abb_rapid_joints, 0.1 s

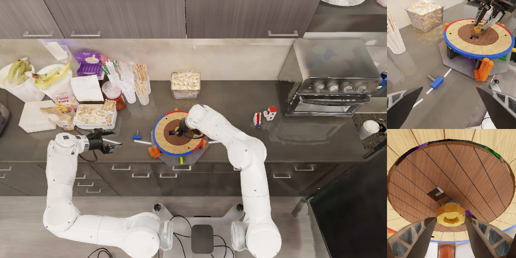R joints -151 96 123 -60 -55 -28 -27, 560 116 110, 24 46 -86, -88 48 1, 36. L joints -45 -8 52 -70 -63 10 -69, 467 423 174, 49 -62 -61, -79 -62 0, 77. Camera -111 26 1234, 51 1 -86, 1 -100 -1
T_ROB_R: MoveAbsJ [-151.4,96.0,123.2,-60.1,-55.2,-28.1,-27.2], vmax, fine, tool0;
T_ROB_R: g_MoveTo 35.9;
T_ROB_L: MoveAbsJ [-45.2,-7.6,52.1,-70.3,-62.8,10.2,-68.7], vmax, fine, tool0;
T_ROB_L: g_MoveTo 77.1;

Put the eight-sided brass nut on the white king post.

T_ROB_R: MoveAbsJ [-149.3,95.5,125.4,-65.5,-45.2,-30.7,-14.0], vmax, fine, tool0;
T_ROB_R: g_MoveTo 0.0;
T_ROB_L: g_MoveTo 77.3;
